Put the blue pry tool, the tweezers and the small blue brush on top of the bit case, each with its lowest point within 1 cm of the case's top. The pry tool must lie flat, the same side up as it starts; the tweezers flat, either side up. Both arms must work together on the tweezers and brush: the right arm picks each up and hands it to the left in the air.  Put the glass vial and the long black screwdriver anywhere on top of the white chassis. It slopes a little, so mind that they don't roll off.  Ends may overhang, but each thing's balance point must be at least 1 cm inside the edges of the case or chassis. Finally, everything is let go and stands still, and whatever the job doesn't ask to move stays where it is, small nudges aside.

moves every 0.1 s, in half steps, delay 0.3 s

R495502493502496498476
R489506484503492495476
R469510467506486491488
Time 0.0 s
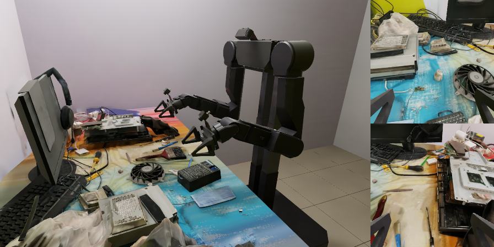C520 R463595547413537468465499594099e568606597 L503594439412535468466498594099e616607469

R461516454510478486500
R452518448511476484500
R450524450513476481500
R462520458508482486500
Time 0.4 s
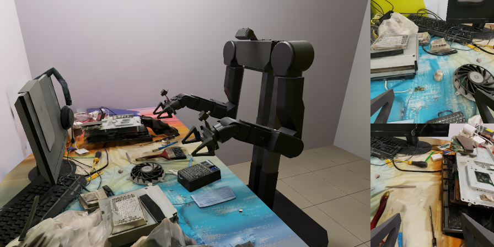C520 R460597543418543463458498591074e563606597 L503594439412535468466498594099e616607469

R462522460510482486500
R462530452511476482500
R462526462510482486500
R459522465510484486500
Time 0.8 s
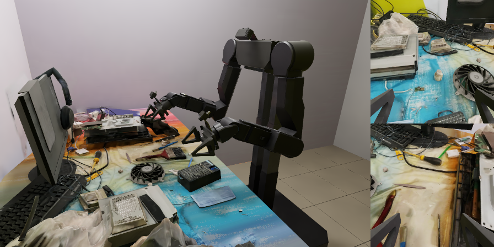C520 R452600533429554455445497583075e546603596 L503594439412535468466498594099e616607469

R463532456511478482500
R465532464511482484500
R461526465510482486500
R464538458511478482500
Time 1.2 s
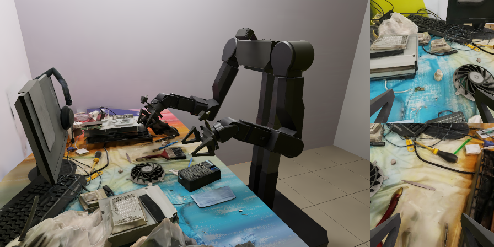C520 R446605524443565449433499574075e533598593 L503594439412535468466498594099e616607469

R467538467511484484500
R468536469511484484500
R475542462511480482500
R473544466511484482500
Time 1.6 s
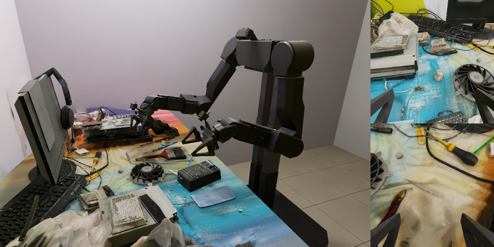C520 R438610516458574447423501563075e519590589 L503594439412535468466498594099e616607469

R487522474504492487500
R497524474502492489500
R501530473502488489500
R496530476504490489500
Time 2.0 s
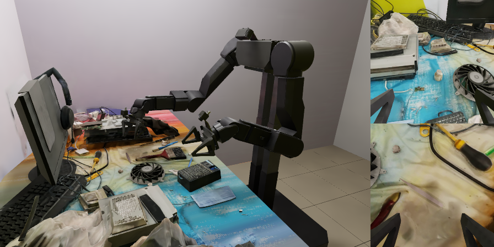C520 R432616512470581449416504555075e508581584 L503594439412535468466498594099e616607469

R492514477503492493500
R496514480503494493500
R503518483503494493500
R503516485503494493500
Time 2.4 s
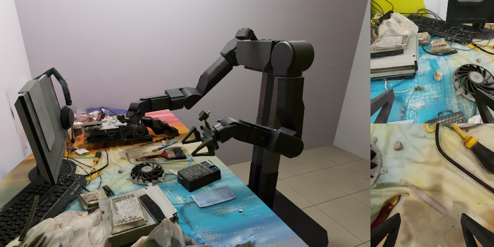C520 R431620508478583449413508549075e503575580 L503594439412535468466498594099e616607469

R501514484503494495500
R499512482503494495500
R503510483501494496500
R504506487
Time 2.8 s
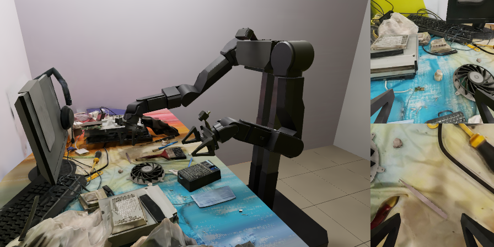C520 R430623507483585450412510546075e499571577 L503594439412535468466498594099e616607469

R507506493
R506502491
R506500489
R506500489
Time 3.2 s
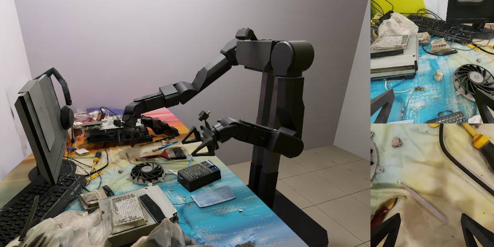C520 R429624506486586450411511545075e497567574 L503594439412535468466498594099e616607469

R504500491
R503500493
hold
hold
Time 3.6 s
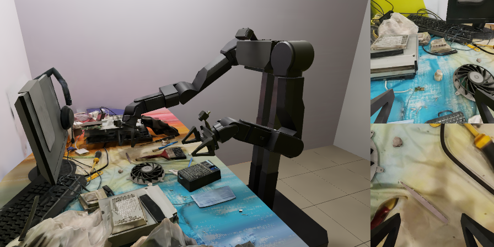C520 R430624505486586450411511544075e497567574 L503594439412535468466498594099e616607469

hold
R500518498497500507500
R500536498494500513500
R504548501494500511500
R512560508496502509500
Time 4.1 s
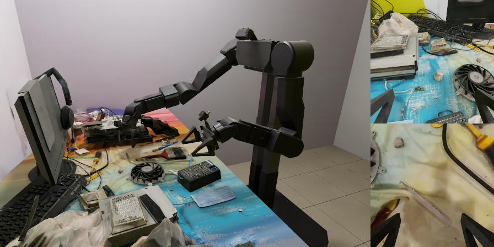C520 R429624505485585449411510544075e497567574 L503594439412535468466498594099e616607469

R510554512497502507500
R508544509497500507500
R502532510499502506500
R503524507499502504500
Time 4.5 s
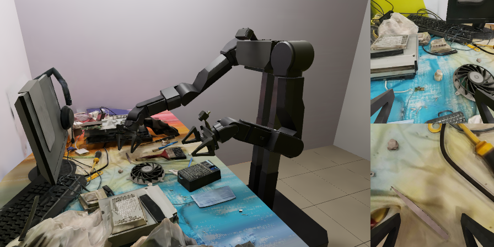C520 R429631503476580444410503543075e498569574 L503594439412535468466498594099e616607469

R507518505
R505516507
R505516507
R510518508
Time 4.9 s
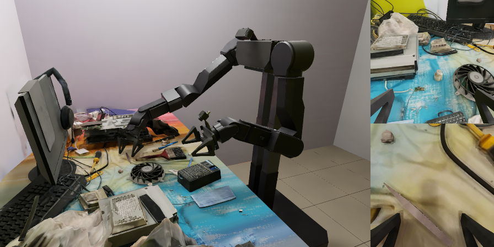C520 R429635503472577443410500544075e499570574 L503594439412535468466498594099e616607469

R512518508
R514522510501500496500
R514522510503500495471
R510520512503500495471
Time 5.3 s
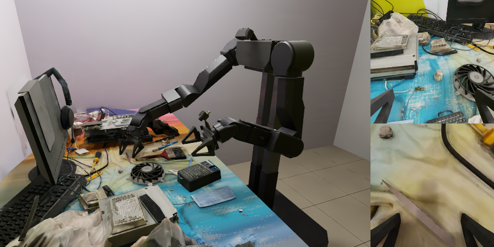C520 R429637504472577443410499544075e499570574 L503594439412535468466498594099e616607469

R507520513504502497483
R507516517
R509516517
R509516515e503504504
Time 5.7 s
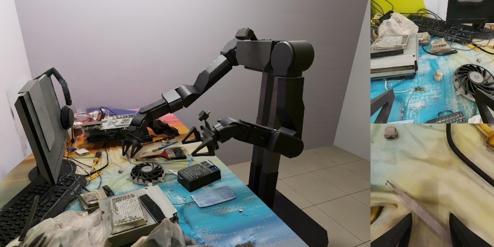C520 R430637503473577442409500542045e499571574 L503594439412535468466498594099e616607469

R507516515
R506516519502500498462
R504514520502502498462
R500516520504502497476
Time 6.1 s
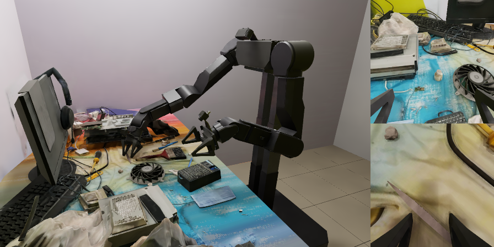C520 R431637502472577442410500543045e500571574 L503594439412535468466498594099e616607469

R502516520
R502514520e505508507
R502514520
R503514514
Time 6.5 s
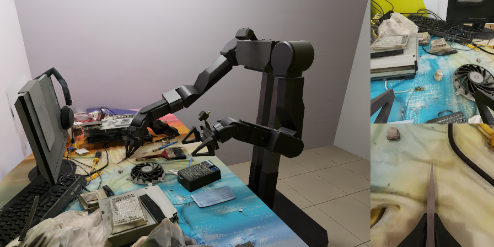C520 R431637502473576442409500542008e499571574 L503594439412535468466498594099e616607469

R505514507500502498491
R503512507502502500491
R503510507502502500492
R505508505
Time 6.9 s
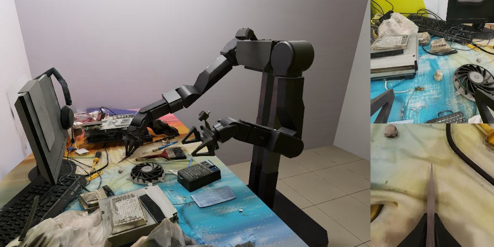C520 R430637503473577442409500543008e500571575 L503594439412535468466498594099e616607469

R501500504 L499498504502504502460
R496494501500500500492 L496496509505508503460
R491488498 L491492516509514506460
R487482496498498502492 L490488520512518510471
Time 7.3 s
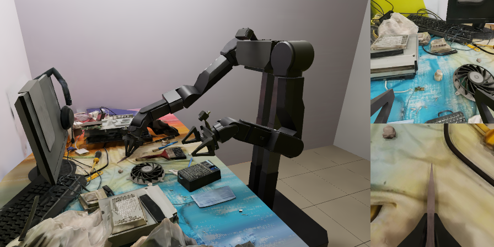C520 R430637503472577442410500544008e500572575 L503594439412535469466498594092e616607469

R480464492495498505492 L487484517512522512487
R473446487493500507492 L484484521516526511500
R478420482483498505492 L483486517516526509500
R483396475472496505492 L481486520516528511500
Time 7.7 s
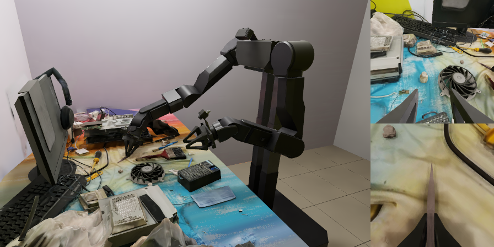C520 R430637504473577442410501543008e500571575 L501592445406532484479486597037e616606468

R496388476467494506492 L483488517514526512500
R514392479462492503492 L483492517514524510500
R509420484472494505492 L487498508509514504500
R512422488473496507492 L485498509509516504500
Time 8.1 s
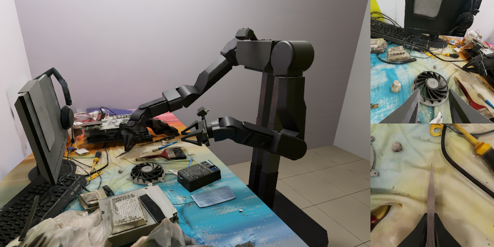C520 R430628504475572435410507542008e501573579 L497587453403522509502472596035e615605462

R524408485466494502492 L484492521516524509500
R518418488472496505492 L485498509509516506500
R519424492474496505492 L484502511511516504500
R528410489466494502492 L484496525516524507500
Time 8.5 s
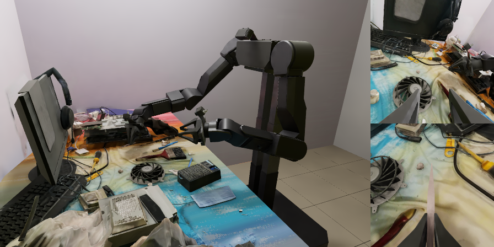C520 R436618503481559422409518537008e506578584 L495584458404513526519463591035e613604458

R517422493473498507492 L484498513509516506500
R523428494474498505492 L484498511509516506500
R535414491468494502492 L486494523516524507500
R525426491473496507492 L482500514509518504500
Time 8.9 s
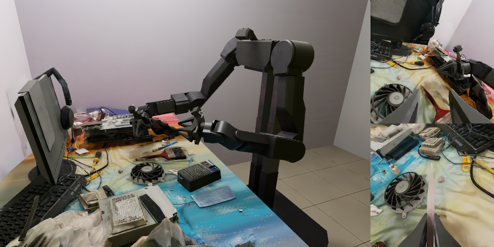C520 R443609502485545412409528530008e512585587 L493581462408503540534456583035e609603455

R528428489472498505492 L482500514509516504500
R538416487466496502492 L486496521516522507500
R534428484472496505492 L485500515509518504500
R535430483472496505492 L482502514509518504500
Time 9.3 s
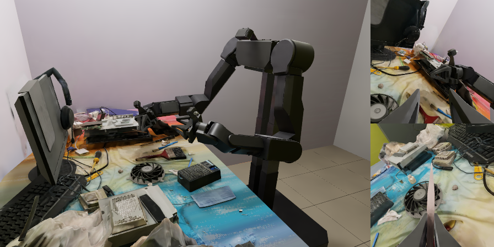C520 R450602503489531406410536523008e518589589 L490579467415493552549452573035e604602452

R542414484464494503492 L484494521516524507500
R534428487472496505492 L480502514511516502500
R538434485474496503492 L481502516511516504500
R544420486466496502492 L484494525516524509500
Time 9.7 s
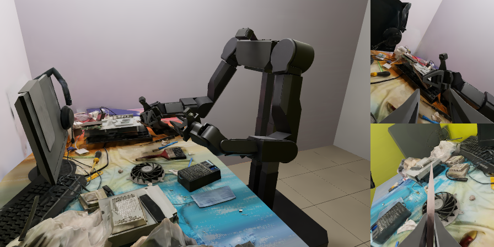C520 R458593502493514401411543513008e524593590 L489575472425481563563449559035e598601449

R536430485472498505492 L479502520511518504500
R535432483472498503492 L477498519511516504500
R532426486470498504492 L486494525513520506500
R534430484472498503492 L479500528511518504500
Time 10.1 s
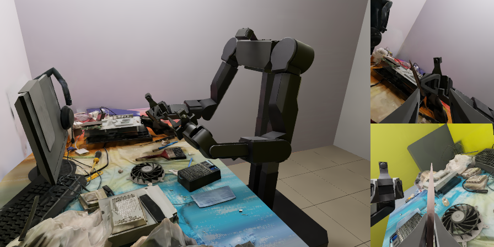C520 R467586501497498400412548502008e531597589 L487573476436471571573449545035e590598447

R520446488480500504492 L485498517509510502500
R516450487483500507492 L486502515508510500500
R514448485483500505492 L491498516509510502500
R515448483481500506492 L485498517506510501500
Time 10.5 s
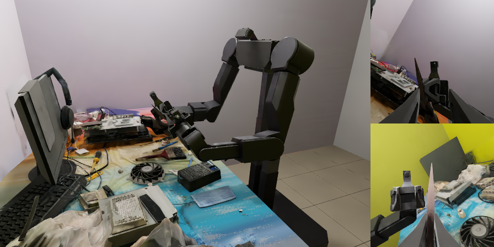C520 R474579499499484401414551493008e535600587 L485571479446462576581450532035e583596445

R514450487483500505492 L491494516507508503500
R510456490487500505492 L490500514504506501500
R510456490487500507492 L490498512506508501500
R512456488487500507492 L490498514504508501500
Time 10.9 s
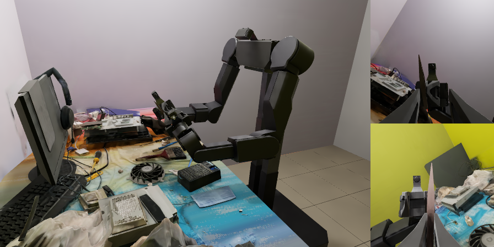C520 R476576497499476403415551489008e537601584 L484571481452458577583451525035e579594445

R512456488485500505492 L490498514504506501500
R510458490487500507492 L492498512504504501500
R506464491491500506492 L494502509
R503466493493500507492 L495498505
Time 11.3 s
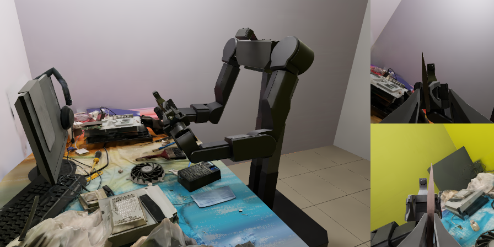C520 R478574496499472404415551486008e539602583 L483570482456455578585452520035e575593445

R503466495493500507492 L497498505
R503466495493502507492 L497498505
R501466496493502507492 L497498505
R499472496495502505492 L497498505
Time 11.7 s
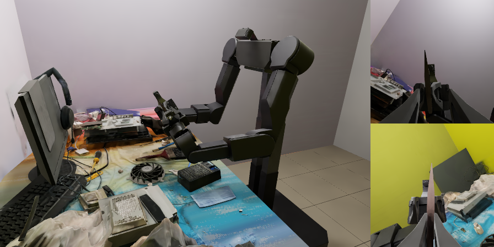C520 R479573495499470405416552484008e539602582 L483570483457454578586452519035e574593445

R496486501 L497500505
R496490503
R496492501
R498494500
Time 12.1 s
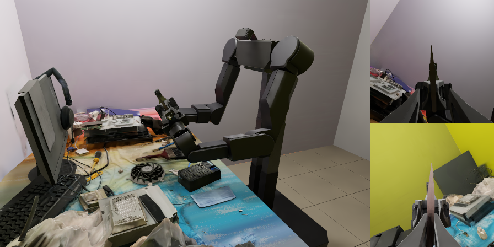C520 R480571494500468405415550483008e540602581 L482570483457454578586452518035e574592445

R498496500
hold
hold
hold
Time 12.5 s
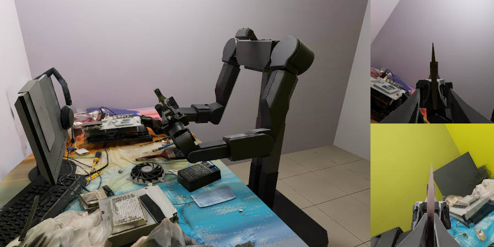C520 R480570495500468405415549483008e539602581 L482570483457454578586452518035e574593446

L497496505
L494490509
L488480523500502500500
L486470533500502500500
L487460541500502502500
L489456541
L492464532500502502500
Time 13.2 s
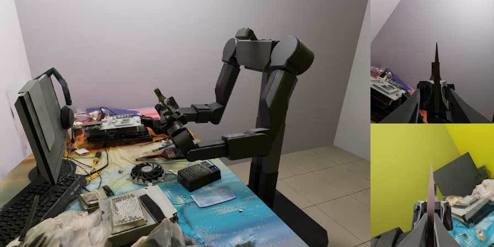C520 R480569495500467405415549483008e539602581 L480569486456454578584449518035e572593447

L494470522
Re492496510 L500480510
Re492496510 L501488506
R504504499 L503492504499498504486
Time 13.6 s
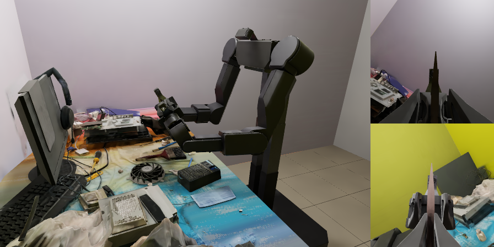C520 R480569495500467405414549483008e539602581 L477564493457454578584448516035e570593451

R502504502 L503494504498498502486
L503496504500500502471
L502496502498500502479
L502498500500500502492
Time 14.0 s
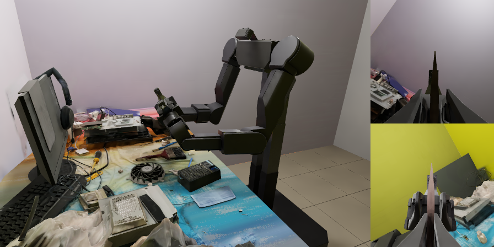C520 R479569495499466406414549483008e539602581 L476563495457454578584448516025e569593452

L500500502500500502492
R498504500500500500522 L500500502500498502492
R498502500500500500522
R500502500500500500518
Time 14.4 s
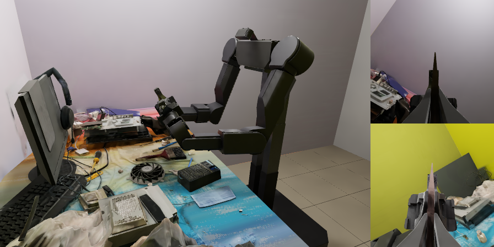C520 R480569495500467406414549483008e539602582 L476563495457454578584449516008e569593452

L501500496
L501500496
hold
hold
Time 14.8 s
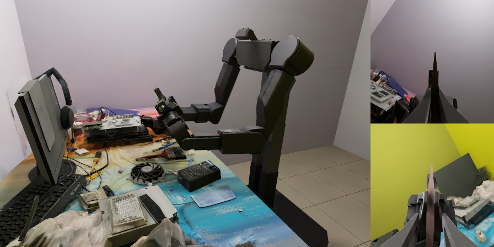C520 R480569495500467406414549483028e539602582 L476563496458454578585449516008e568593452

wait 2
R499512525506500499508 L505502495496502499492
R499522549514502497508 L506506491489502498492
R497526558524504498500 L513512481481502497492
R503526550528504499500 L518520466473502495492
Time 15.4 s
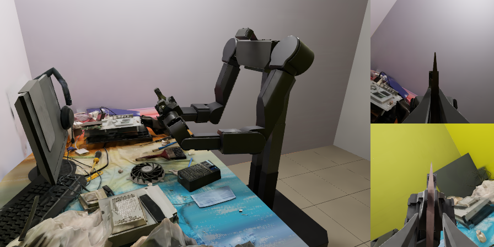C520 R479569495500468405414549483030e539602583 L476563495457454578585449516008e569593452

R502516540531504500500 L524530457464502493492
R501518536533504500500 L526530456460504493492
R502522532535504500500 L529528458460504493492
R502526530536504497500 L525528459460504493492
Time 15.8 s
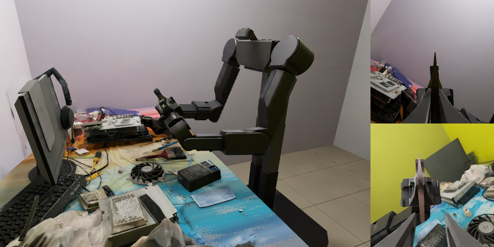C520 R478576504497486401416554495036e540601593 L478566492457466584583449522008e571592447

R501524528535504500500 L527528460458504496492
R502526524535502500500 L525530459458504494492
R504528520534502498500 L527528458460504493492
R501530518534504498500 L525532459460504493492
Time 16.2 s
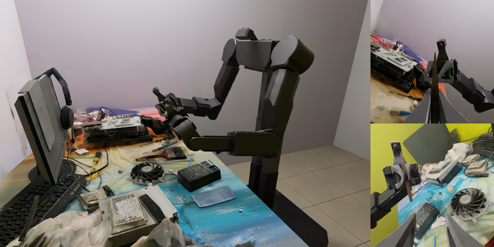C520 R476583511493514401418555514036e539599601 L483574485458492591581451533008e576587436

R499526518534502498500 L525532461460504493492
R499528518536502499500 L525532459460504491492
R495524515535502500500 L527530458460506493492
R496520511533502500500 L525532459460504493492
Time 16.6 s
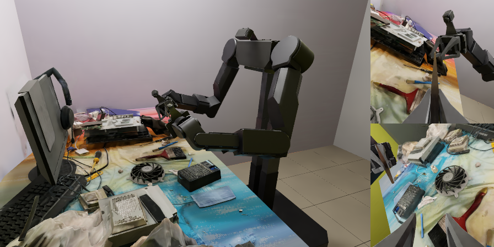C520 R475592516491540409421553531036e537596606 L488582478461520590579457544008e580582427

R494526511535502500500e465474517 L523532461462504493492
R498526511534502498500e459470520 L525534461460506493492
R495530515538500499500 L525532461460504493492
R497528507534500498500 L525532461460504493492
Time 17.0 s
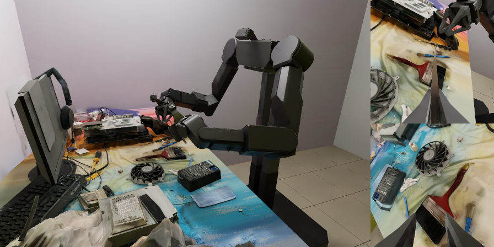C520 R474600520490564424424544547036e533594608 L492590470466546582578465552008e582578421

R497532505534502496500 L526534463462506491492e509458464
R497536505534504496500e451466501 L524534463462504491492e505454462
R496538503534504496500e445460500 L524536457458504492492
R494540513540500497500 L526536465462506493492
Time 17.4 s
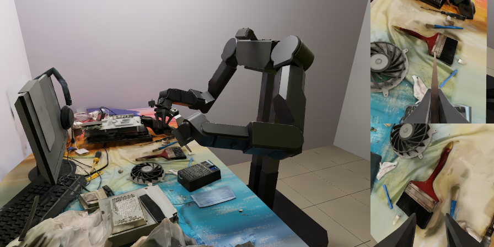C520 R472607524489583445426530560036e526589610 L497599464472569567578476558008e584574417

R495524505522502498500 L517520483479504496492
R501522496516500497500e466474492 L513516481481502495492e498468478
R503526495522502496500e457466488 L515524473475502495492e498464476
R496522503524500498500 L519524470472504493492
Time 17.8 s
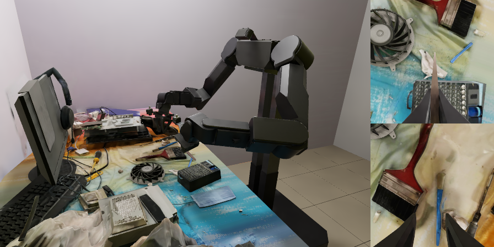C520 R471615527490594467429516568036e517583608 L501607458477585548579487560008e584569413

R494512503514500497500 L511512484485502497492
R502514500509500496500e474476493 L508508490487502498492
R501514496510502498500e466468492 L506512487485502497492e493476487
R496510501514500499500 L508512490487502496492e491472485
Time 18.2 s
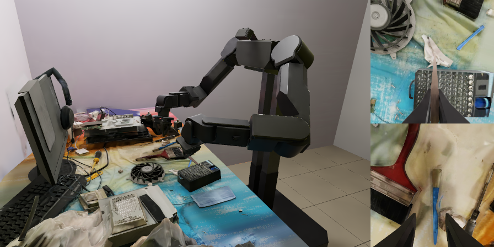C520 R471619527491598480430508571036e511578606 L503611455481591536579493561008e584565411

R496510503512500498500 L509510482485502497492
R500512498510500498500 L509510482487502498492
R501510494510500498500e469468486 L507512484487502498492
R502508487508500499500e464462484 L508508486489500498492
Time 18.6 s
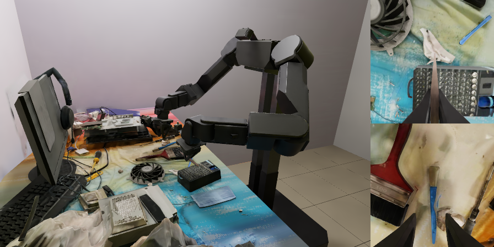C520 R471622528493599488431503572036e506574605 L504614454483594529580496560008e582563410

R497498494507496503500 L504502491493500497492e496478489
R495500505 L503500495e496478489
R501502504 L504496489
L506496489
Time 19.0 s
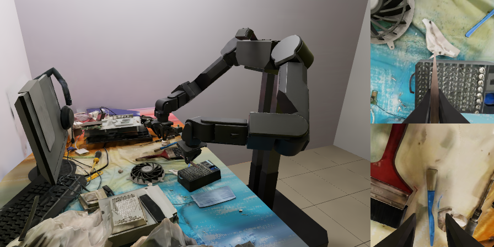C520 R471624527494600494431500572036e502570602 L504617453484596523580499560008e582563410

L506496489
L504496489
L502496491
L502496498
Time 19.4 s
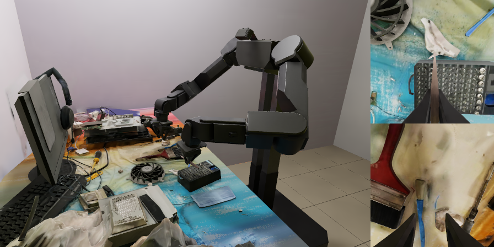C520 R470623527493600495431499572036e502569602 L504617453485597521581499559008e580561409

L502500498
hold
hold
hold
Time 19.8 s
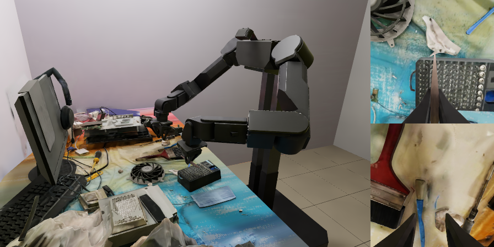C520 R470624527493600495431499572036e502569602 L505616452485597521580500560008e581560409

hold
R509502504 L502508502
R516504509 L507516505500502500492
R536512520 L512532508
R551516525498500498500e502486534 L514544510498504498492
R567518530e503482540 L516550511
R566512538 L512544508
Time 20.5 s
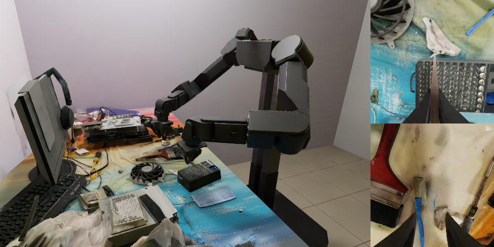C520 R472624529493600495432498573036e502569604 L504617452483596521580501559008e581560409

R546502516 L507532505
R556516516498498498500 L504524509
R561522521e510498522 L502520512
R548516517e499488516 L502516512
